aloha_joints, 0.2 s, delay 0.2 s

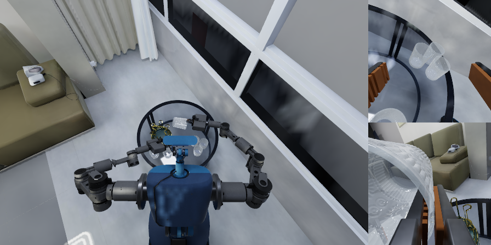R joints -157 -69 53 0 48 -95, 503 -30 419, 17 98 -6, 93 -18 -31, 3. L joints -3 41 -105 -43 0 -40, 387 97 270, 42 -83 -38, -68 -56 47, 68. Camera -93 0 1500, 47 -2 -88, 1 -100 2
[-0.058, 0.709, -1.836, -0.759, 0.000, -0.699, 0.99, -2.745, -1.200, 0.920, 0.009, 0.839, -1.654, 0.05]

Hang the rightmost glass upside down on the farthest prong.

[-0.083, 0.689, -1.746, -0.501, -0.290, -1.286, 1.00, -2.743, -1.205, 0.923, 0.010, 0.838, -1.653, 0.00]
